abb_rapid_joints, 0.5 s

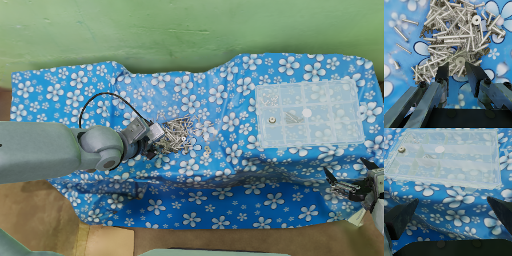R joints -123 69 70 135 29 -28 -29, 294 -329 105, 78 22 -59, 26 -97 -3, 101. L joints 124 39 -48 -122 -91 17 -13, 370 188 14, 28 -26 -93, -78 -63 -6, 25. Camera 140 2 873, 31 9 -95, 2 -100 -9
T_ROB_R: MoveAbsJ [-122.6,69.1,69.9,135.4,28.8,-28.5,-29.3], vmax, fine, tool0;
T_ROB_R: g_MoveTo 101.4;
T_ROB_L: MoveAbsJ [124.3,39.3,-48.4,-122.2,-91.4,16.5,-13.5], vmax, fine, tool0;
T_ROB_L: g_MoveTo 24.7;

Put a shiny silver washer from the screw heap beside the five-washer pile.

T_ROB_L: MoveAbsJ [126.3,39.8,-49.4,-122.4,-92.6,15.8,-15.5], vmax, fine, tool0;
T_ROB_L: g_MoveTo 25.2;
